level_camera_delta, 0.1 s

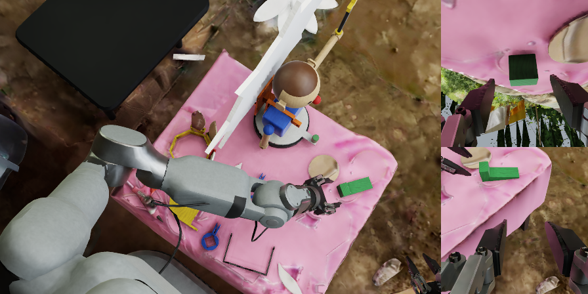R 466 1123 26, -14 68 72, 98 0 18, 41. L 309 1225 201, 67 71 21, -29 0 96, 54. Camera 1275, 0 97 26, 100 0 0

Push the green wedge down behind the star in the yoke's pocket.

R500500500500500500499 L513509504500500500501
